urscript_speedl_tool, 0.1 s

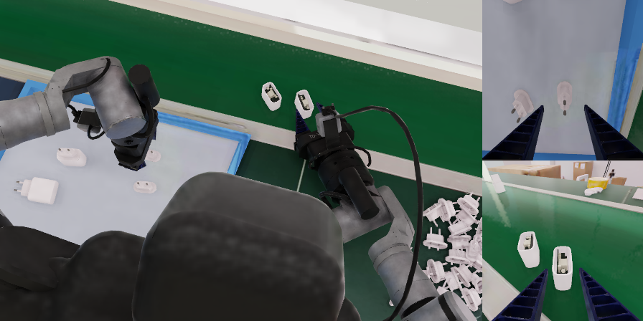R 144 1138 439, -32 33 89, 94 0 34, 46. L -193 1120 343, -1 100 0, 29 0 96, 58. Camera 1167, 0 96 28, 100 0 0

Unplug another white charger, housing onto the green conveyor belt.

speedl(in_tool([0.090, -0.094, -0.213, 0.20, -0.04, -0.06]), a=5) # right
rq_move(141) # right
speedl(in_tool([0.024, -0.001, -0.230, -0.02, 0.01, -0.14]), a=5) # left
rq_move(112) # left
